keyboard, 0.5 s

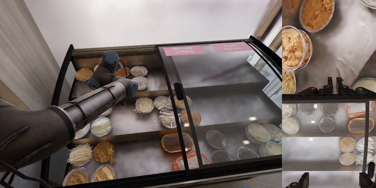R 492 307 298, -4 88 47, -99 1 -10, 87. L -230 610 671, -30 86 42, 54 52 -66, 10. Camera 923, 0 74 68, 100 0 0

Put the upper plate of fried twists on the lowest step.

L> a11 f13 w42 e4
